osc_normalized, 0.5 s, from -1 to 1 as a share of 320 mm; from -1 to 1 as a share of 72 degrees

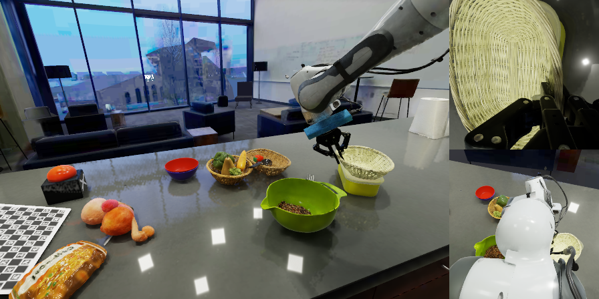R 544 -36 98, -29 -40 -87, 51 70 -50, 12. Camera 3 588 416, 89 -31 -35, -34 -94 -4

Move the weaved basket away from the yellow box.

[0.001, -0.009, 0.045, 0.000, 0.002, 0.003, 1.00]
